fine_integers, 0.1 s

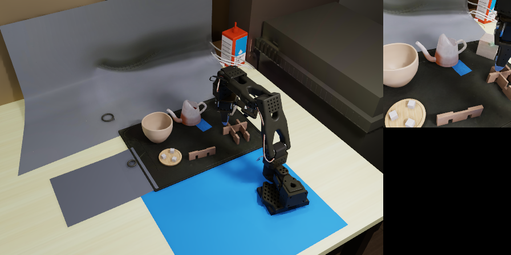R 223 55 65, -1 -1 -100, 83 -56 0, 11. Camera -517 393 758, 71 -23 -66, -31 -95 0
22251,5546,6530,27693,14683,-271,1145

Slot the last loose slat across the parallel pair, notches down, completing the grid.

21021,7351,6506,26945,16090,-525,1139
